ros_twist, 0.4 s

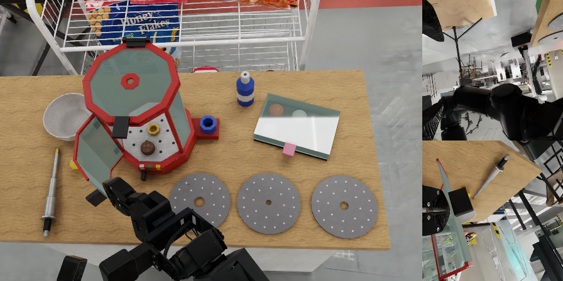R 395 61 148, 57 75 -33, 51 -1 86, 0. L 111 -57 108, -16 -98 -9, -20 -5 98, 90. Camera 151 -204 851, 43 8 -90, 1 -100 -9

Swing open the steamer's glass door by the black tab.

right_twist: {linear: {x: 0.023, y: 0.121, z: 0.002}, angular: {x: 0.11, y: 0.56, z: -0.40}}
right_gripper: {position: 0.001}
left_twist: {linear: {x: 0.000, y: 0.000, z: 0.000}, angular: {x: 0.00, y: 0.00, z: 0.00}}
left_gripper: {position: 0.090}
